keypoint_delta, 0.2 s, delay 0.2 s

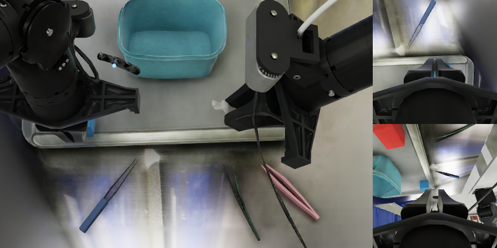R 72 571 260, -65 76 -3, -6 -9 -99, 11. L -112 628 260, 6 100 -4, -100 7 2, 3. Camera 713, 2 92 39, 100 -3 0

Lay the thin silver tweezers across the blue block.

R500500500499499493500500507 L499515505489499510480502510
